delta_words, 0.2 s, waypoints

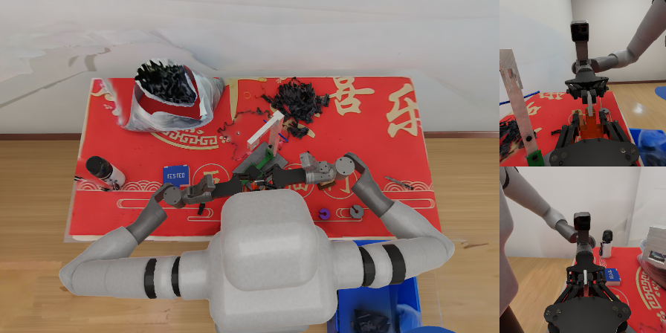R 26 920 259, -99 1 -14, -14 -1 99, 6. L 16 955 260, 98 -10 14, 14 -1 -99, 34. Camera 1200, 0 95 32, 100 0 0

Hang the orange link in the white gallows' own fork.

R right 0 tipaway 0 close 6 L right 3 up 2 near 1 tipaway 0 open 1
